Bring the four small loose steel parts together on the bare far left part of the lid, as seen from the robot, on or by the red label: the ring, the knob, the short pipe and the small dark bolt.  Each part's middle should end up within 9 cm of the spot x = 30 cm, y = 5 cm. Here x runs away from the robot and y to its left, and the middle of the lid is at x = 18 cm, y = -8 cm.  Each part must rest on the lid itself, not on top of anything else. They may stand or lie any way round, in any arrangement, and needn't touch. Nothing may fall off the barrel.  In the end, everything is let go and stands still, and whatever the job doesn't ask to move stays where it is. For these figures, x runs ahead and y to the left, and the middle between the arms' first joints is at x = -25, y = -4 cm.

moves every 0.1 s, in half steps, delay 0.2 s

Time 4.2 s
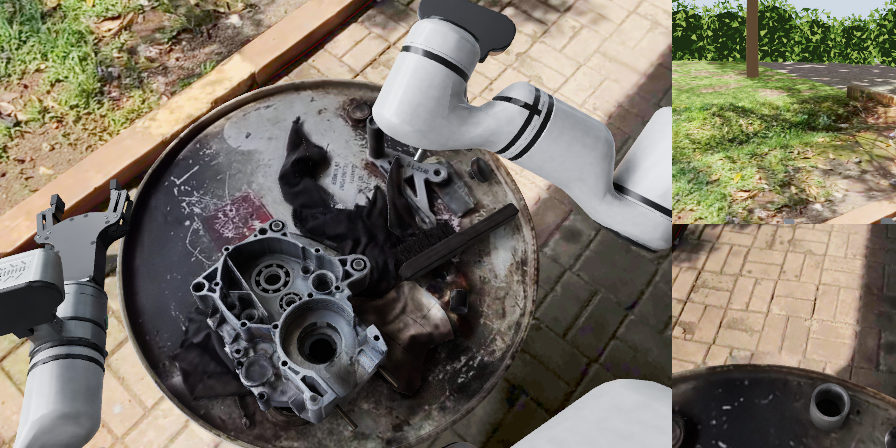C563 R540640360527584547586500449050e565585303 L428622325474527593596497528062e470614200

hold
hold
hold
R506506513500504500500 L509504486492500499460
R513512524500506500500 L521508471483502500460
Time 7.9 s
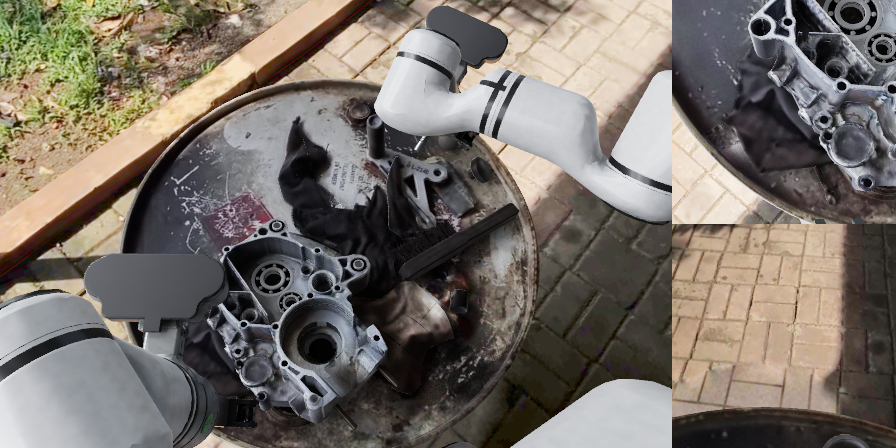C563 R547655372531584545582500443035e564579305 L472639265499600506600501498021e436581234

L505502491494500500500
L506504489494500498500
L508502488492502497500e484464503
L507502492e482464502
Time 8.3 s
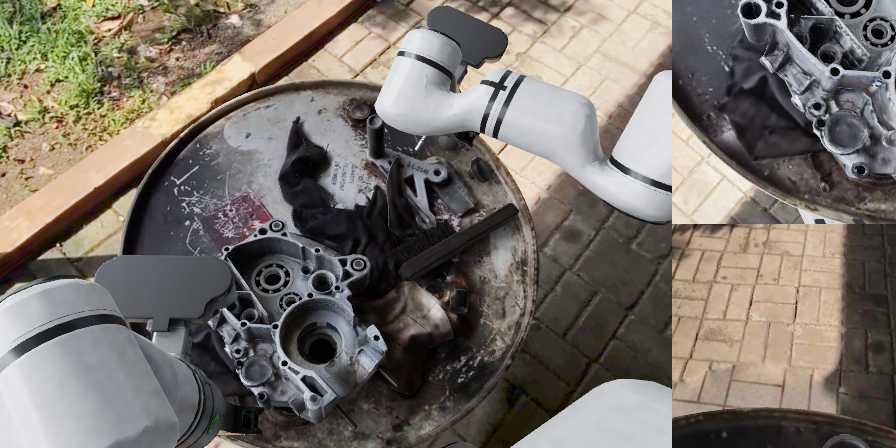C563 R547655372531584545582500443035e564579305 L473639262500600501600500497021e434576234

L494496504
L497498503
hold
hold
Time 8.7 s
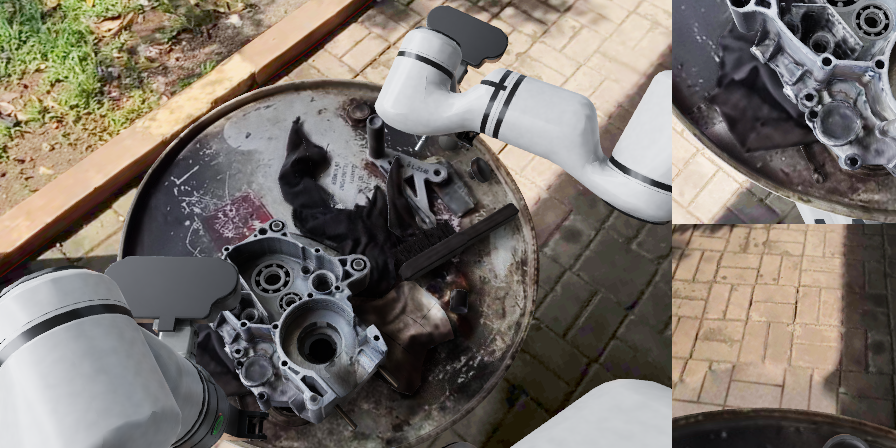C563 R547655372531584545583500443035e565579306 L473639262500600500600500497021e433574235

hold
R501484496 L501512504
R503466491 L500524511500496500500
R503446486500496500490 L503528510500494500500
R505436480497492501490 L504526508500494500500e497498497
R507430481496490501490 L504526508e495496496
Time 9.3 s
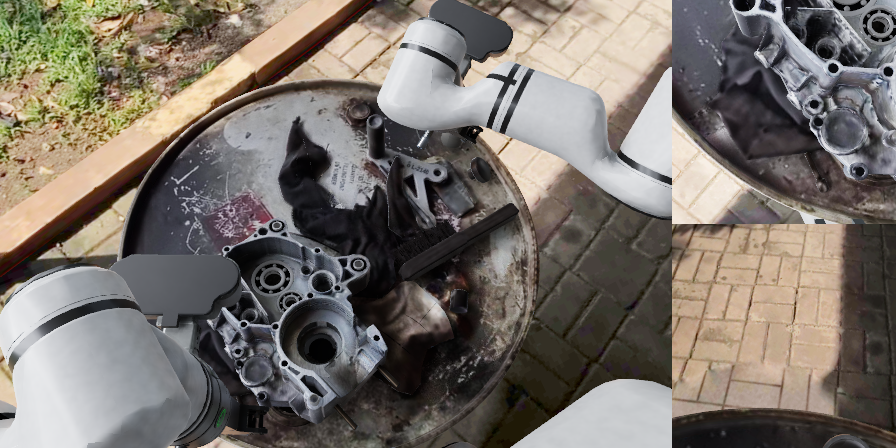C563 R547647369530584545584499446035e568578307 L473643264500600500600500500021e433575234

R508456490497494501490 L497514508
R488464485497484501490 L499514504
R471458469493472502490 L501522503500498500500
R471462475495478502490 L503522503
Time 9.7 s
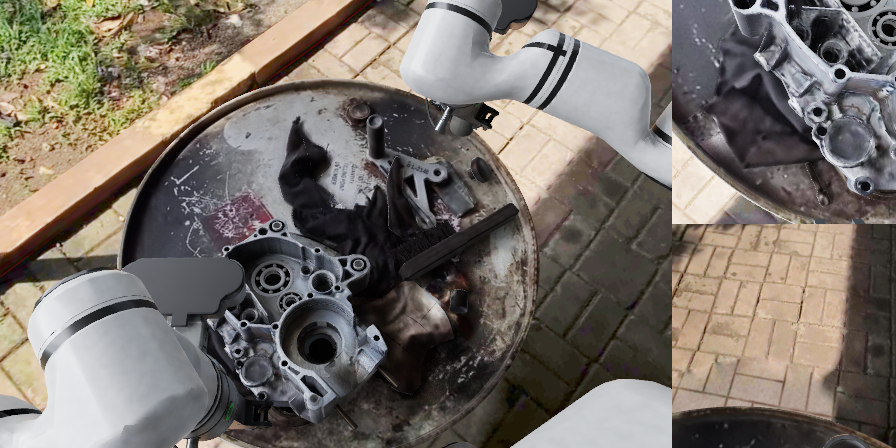C563 R546637365524586545589498455035e573575310 L473647265499600500600501501021e433575234

R466472476497476501490 L504520501
R450476468495468502490 L503522499
R458484475497476503490 L503516499
R459486477499478502490 L503514499
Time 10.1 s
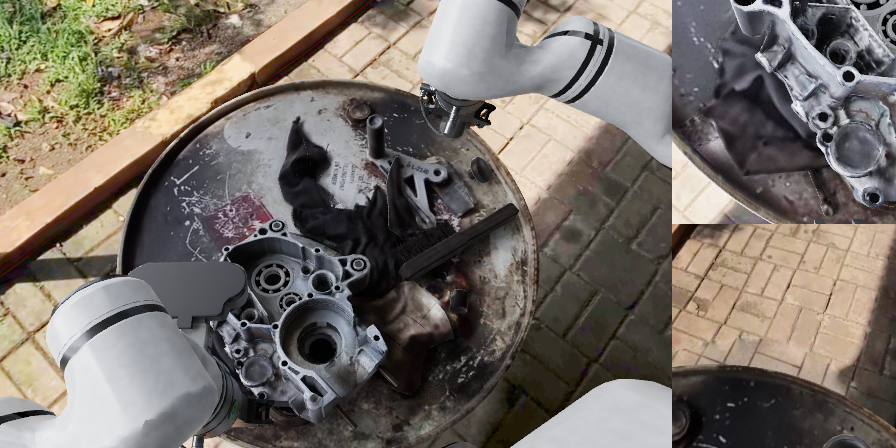C563 R538632359514588545596498473035e574574311 L473651266499600500600501501021e433577233

R445484468497470501490 L503516499
R452488473497476501490 L503514497
R451492477499476502490 L503512499
R440492473499470502490 L503512499
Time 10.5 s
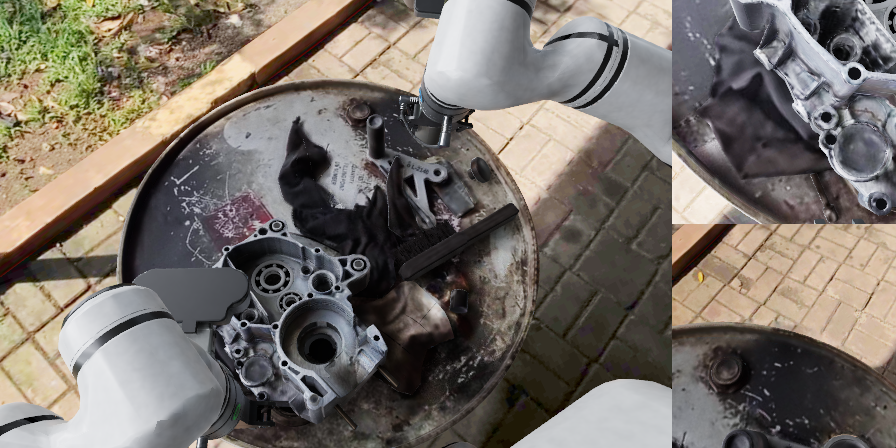C563 R530629355507589546599499488035e573573311 L473653266499600500600501502021e434579232

R443492474499474504490 L503510499
R441494480499476502490 L503510499
R433496481501474503490 L501510498
R425498478501474504490 L501510498
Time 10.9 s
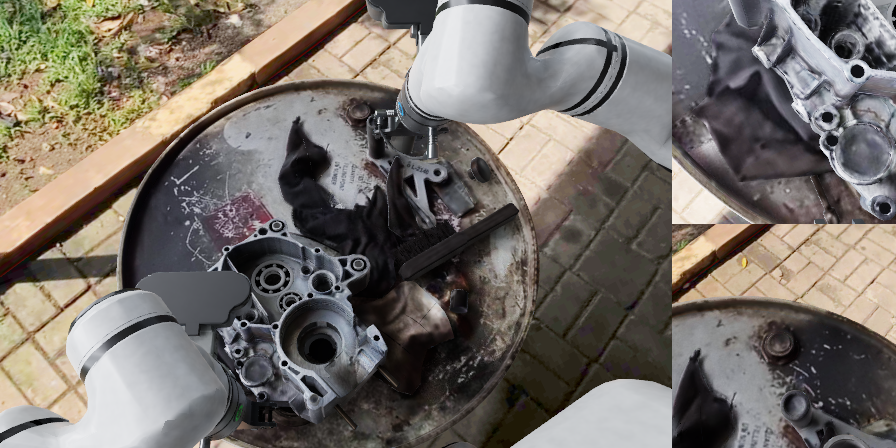C563 R518628350496589546600499509035e570572310 L473655266499600500600501501021e434580232

R427504485499478502490 L503510499
R424506493499480502490 L503510499
R422506492501478503490 L503510499
R448504492501486503490 L503508499
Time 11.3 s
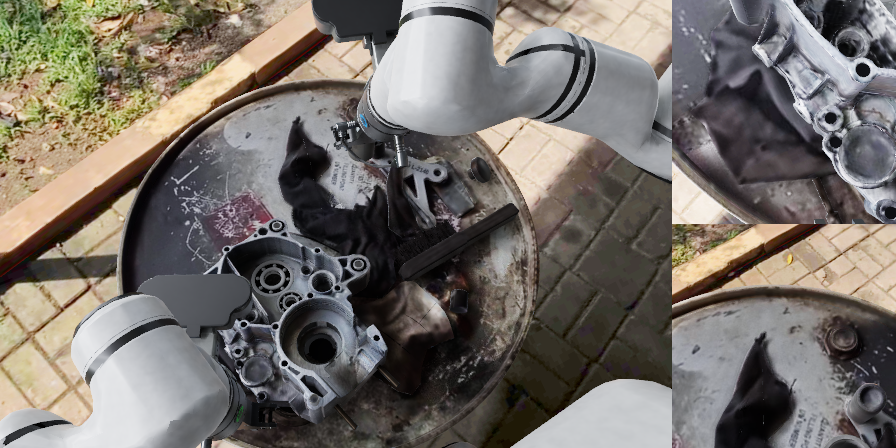C563 R504628348487589545597501526035e564571309 L473657266499600500600501502021e434580231

R448508497499490502490 L503508499
R435512503499486502490 L503510499
R430512501499486502490 L503510499
R430514499501486503490 L503510499
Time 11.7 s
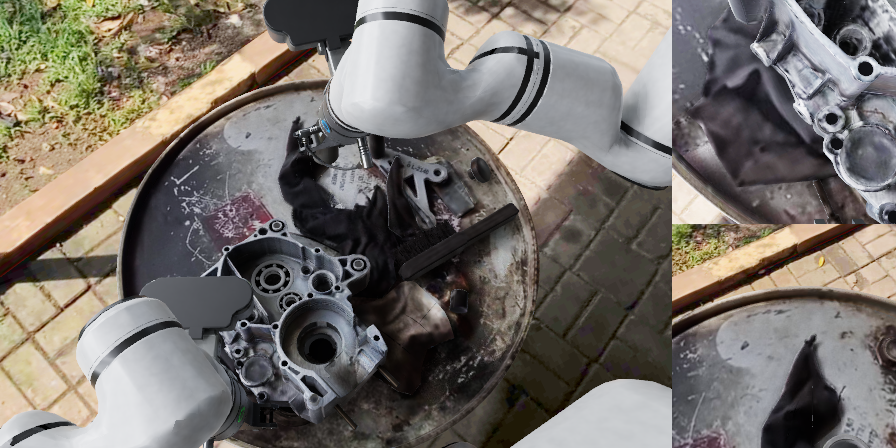C563 R494630348483588543594502534035e558569307 L473658266499600500600501502021e434581231

R426514500501484503490 L503510499
R448510499499490502490 L503508499
R451512500501490504490 L503506499
R442518503503482503490 L501504498
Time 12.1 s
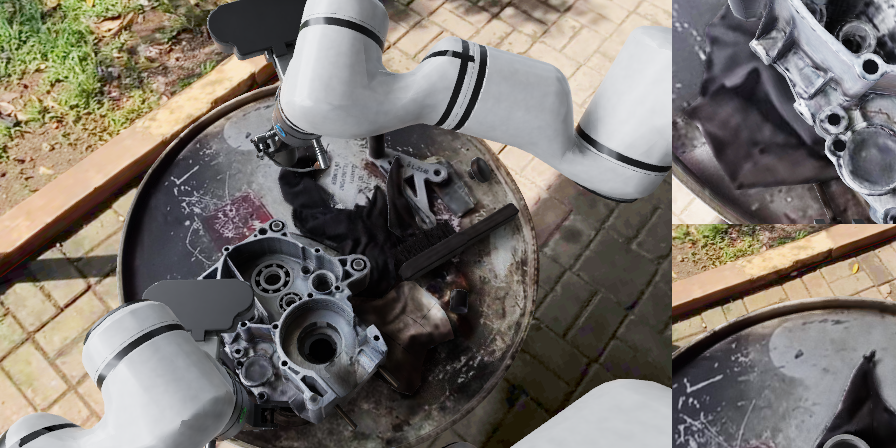C563 R480633349477588542590503543035e550568303 L473660266499600500600501502021e435582231

R442526501503478503490 L501502498499498497479
R447528501502478505490 L501502498498498499479
R461532501504476506490 L500502500500498500490
R472534503507476505490 L502500501500500500491
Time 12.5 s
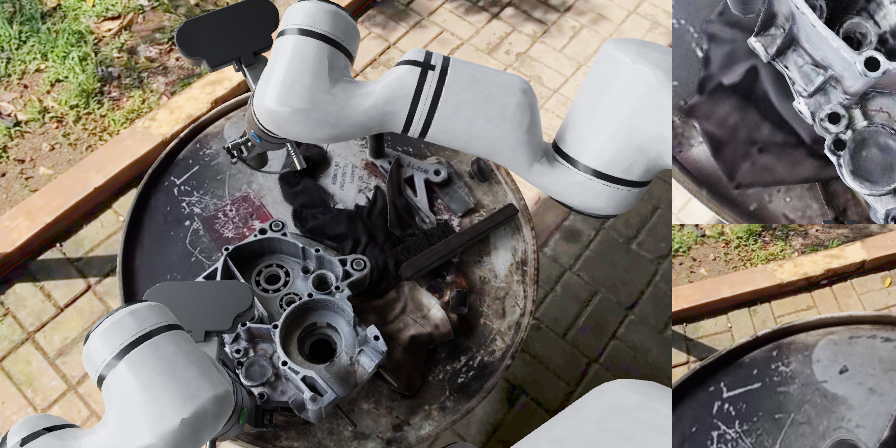C563 R470638350469586540582503558035e547569300 L473660266500600500600500502010e435582230

R486538504508478503490 L503500499500500500491
R490536503507480505490
R493530502507482505490
R495526502506484502490
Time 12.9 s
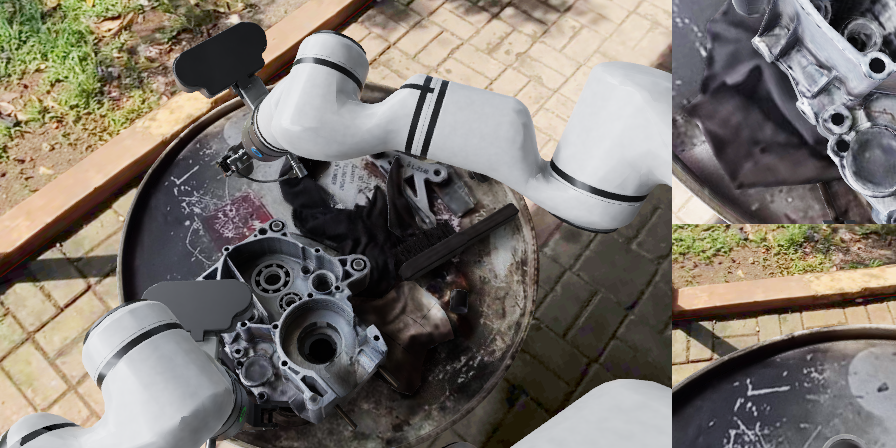C563 R467644351461583539572502569035e549572300 L473660266500600500600500503010e435582230

R493522502504488501490
R496520501503492503490
R496520499501494503490
R496518499
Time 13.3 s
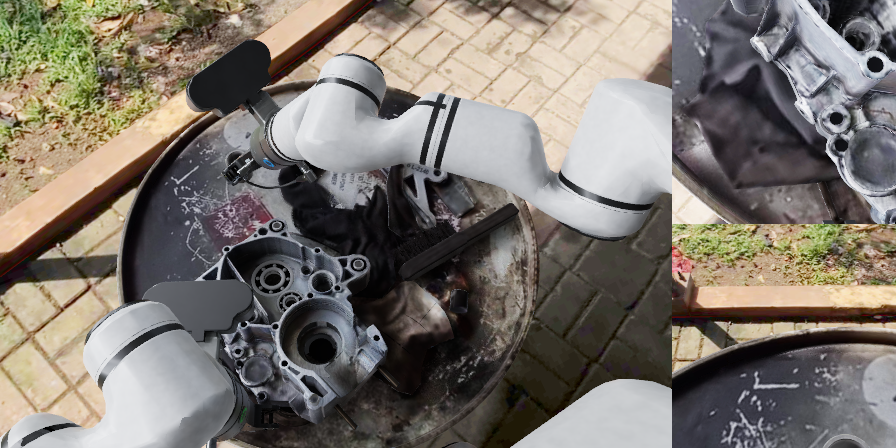C563 R466649352456581538565500576035e552577300 L474660266500600500600500503010e435582230

R497516497502498501490
R495514496
R497510497
R498510499
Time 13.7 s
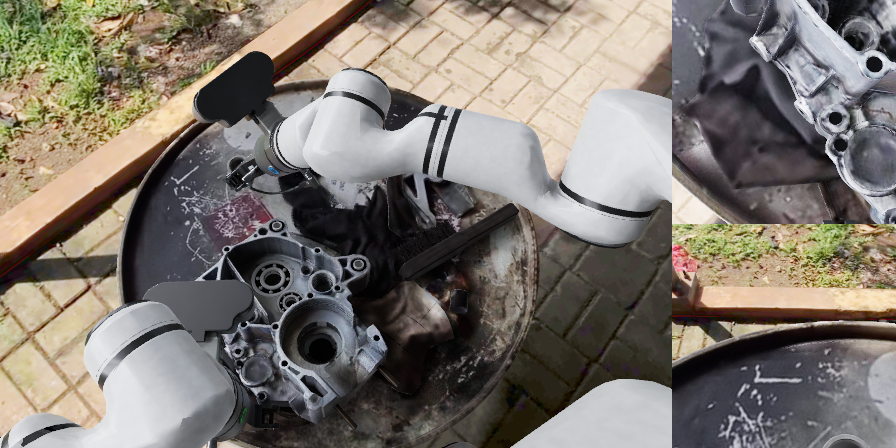C563 R466652352455581538564500577035e552578300 L474660266500600500600500503010e435582230

R498512499e497494501
R498516499e496496501
R495510502
R496506499
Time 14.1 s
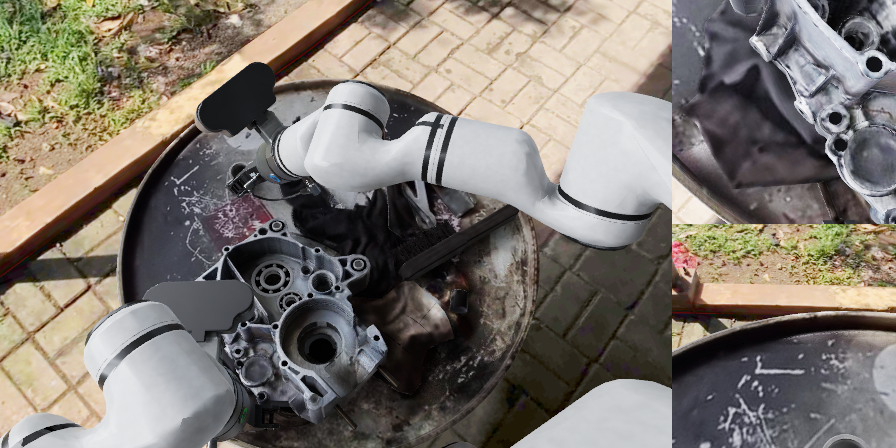C563 R466654352455581538564499577035e552578299 L474660266500600500600500503010e435582230

R496502494
R497500497
R498500499
hold
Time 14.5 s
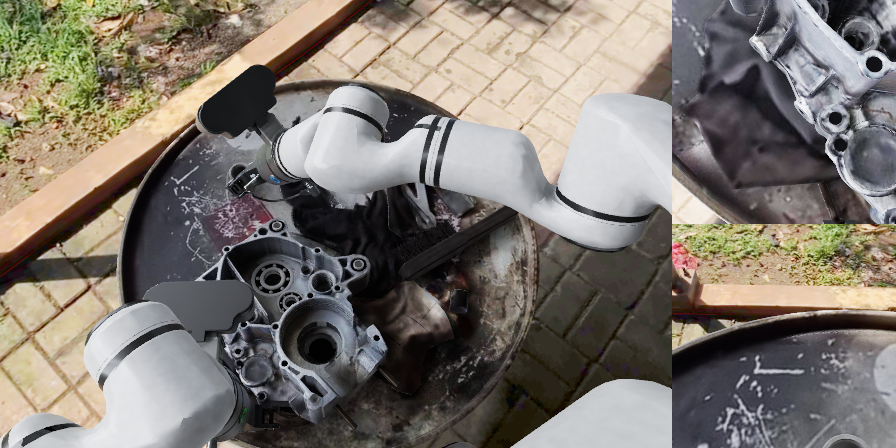C563 R466655352455581538564500577035e552578299 L474660266500600500600500503010e435582230

R498500499500500500514 L498484499
R498500499500500500513 L497468497
R496498499499500502509 L493444502
L491430501504500501491
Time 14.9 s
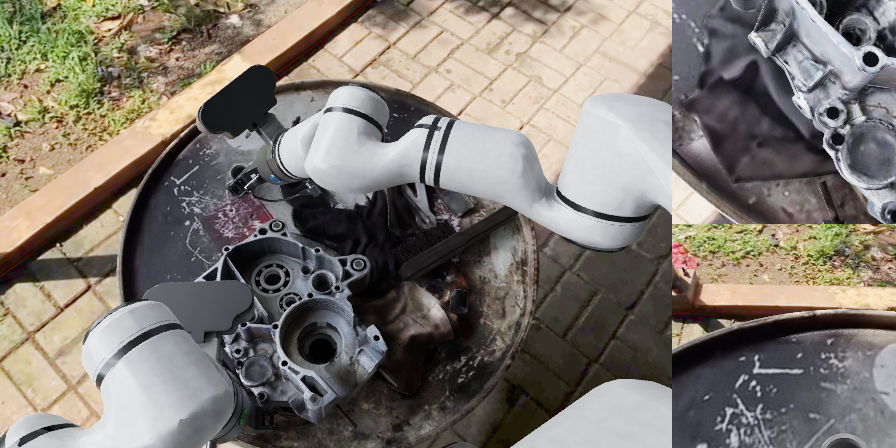C563 R466655352455581538564500577046e552578299 L474656265500600499600500503010e434580231

L490428503506500502491
R501488496 L482438521508498503491
R504476495 L477444543509496503491
R509474499 L475452548509494505491
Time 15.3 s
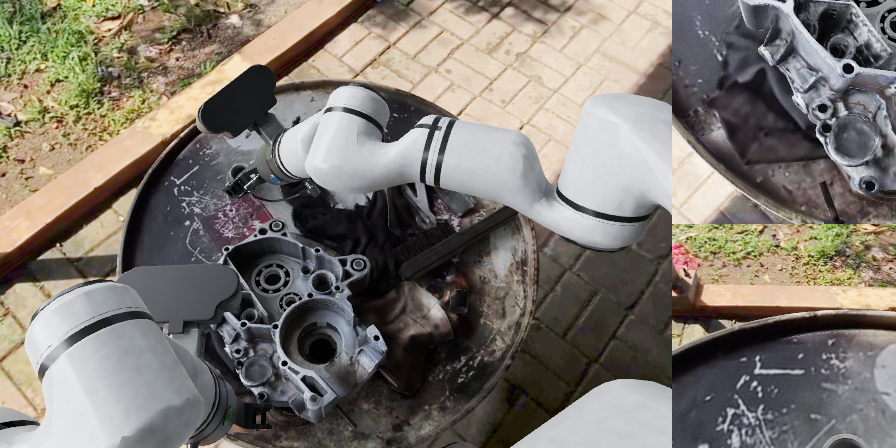C563 R466653351454581537564501577047e553578300 L472643267500600503600500504010e432574234

R517460495 L474472557509494503491
R521444488501498498500 L473486567509494503491
R523434489e532472530 L473492571509492503491
R516458497 L486494546506496500491
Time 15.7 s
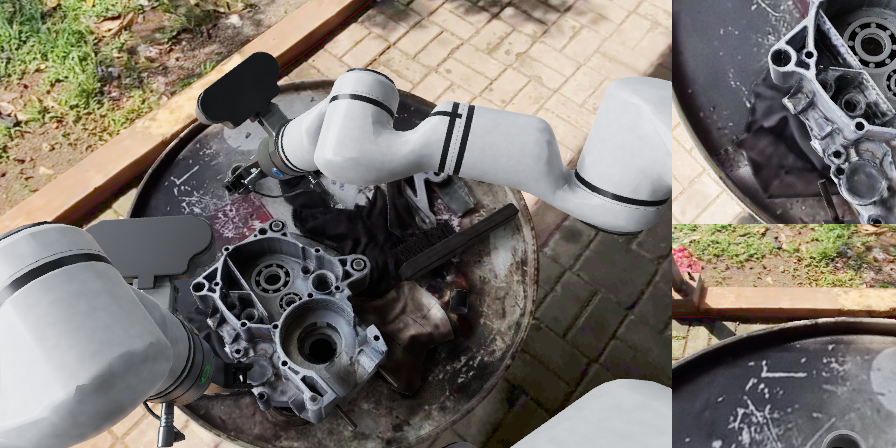C563 R468644348454581537564501577047e558576304 L466638279497600509600502508010e432569236

R533474490501494496500 L487498544506498500491
R555478477498488493500 L482498559508496501491
R564476476498488493500 L478498571509494503491
R544484490499494497500 L486498546506496502491
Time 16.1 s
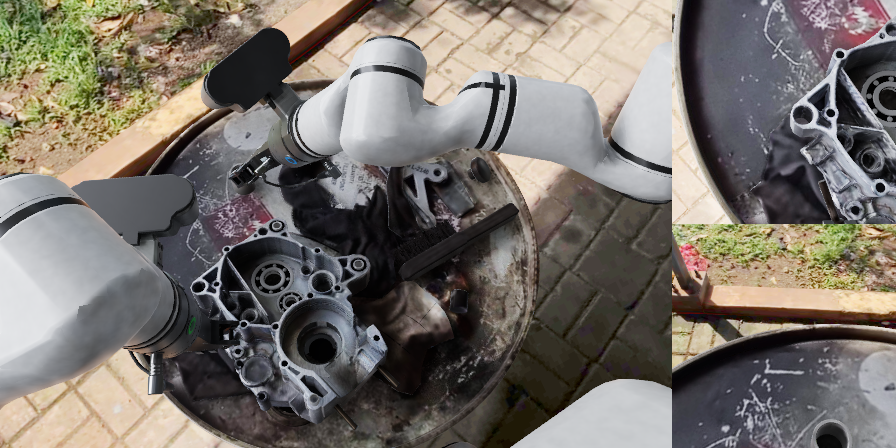C563 R474638345454582534559499580047e564573308 L463638288496599513599503511010e433568238

R543490485499490497500 L488498547506496500491
R559492476498486495500 L482498559506496500491
R568492475496486492500 L478498569508496501491
R547496487498492495500 L486498546506496500491
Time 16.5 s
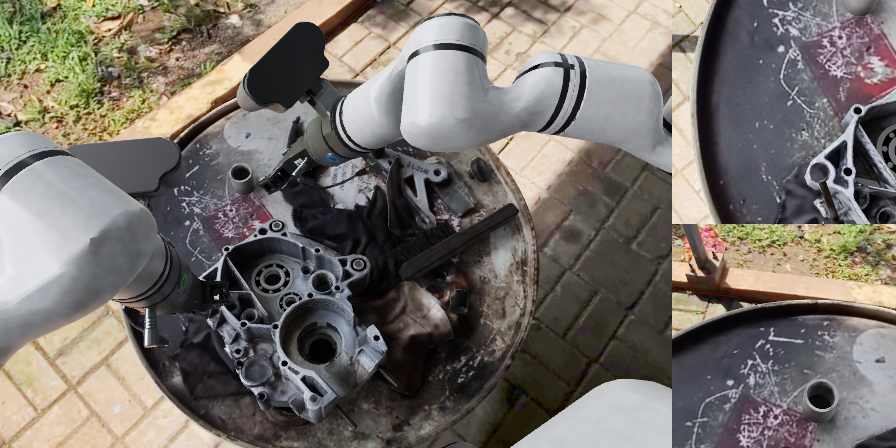C563 R485635340454584529552499585047e575573311 L459638299494598517599503514010e435567241

R546496484499490497494 L487498544506496500491
R558494474497486497494 L483498555506496502491
R571494474498486495495 L480498565508496503491
R547496487499492496500 L491498544506498500491
